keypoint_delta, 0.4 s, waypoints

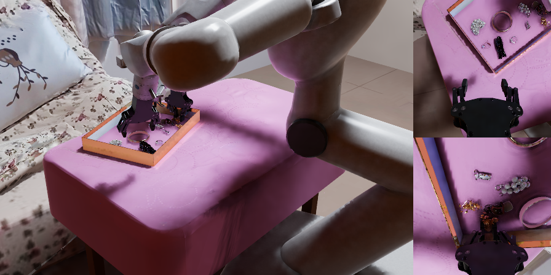R -89 689 1420, 0 100 1, -88 -1 48, 15. L -174 572 1112, -20 90 38, 88 0 47, 69. Camera 704, 0 47 88, 100 0 0

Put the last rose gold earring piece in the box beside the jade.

R500498499510500494489500506 L500500500504500502496500498
